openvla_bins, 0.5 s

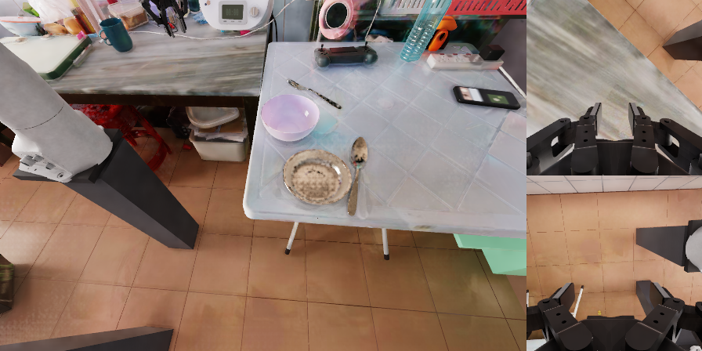R -207 221 35, -2 52 85, -99 -11 5, 85. L -264 -445 631, 8 52 85, -78 57 -26, 32. Camera 441, -3 -54 -84

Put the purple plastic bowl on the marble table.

128 128 128 128 128 128 255 168 164 104 131 125 118 95
